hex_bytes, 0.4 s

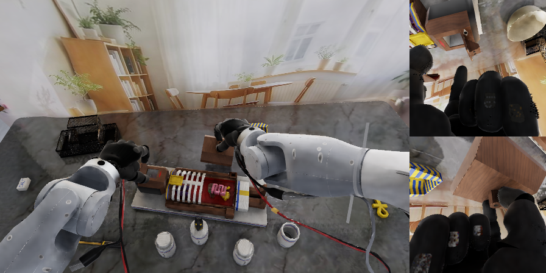R 31 594 496, -63 77 9, -15 -1 -99, 12, tips -6 -138 213, 3 -150 192, -6 -114 116, 1 -118 100, 4 -112 83. L -179 550 365, 41 91 8, -19 0 98, 43, tips -25 141 199, -14 188 192, -14 134 98, -5 130 90, 3 129 80. Camera 711, -1 75 66, 100 2 0

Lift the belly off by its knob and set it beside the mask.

8A07668D87FC806808FFF8008008008008008008008008008008008008008008008008008008008008008A3800800800800800800800800800800800800800800800
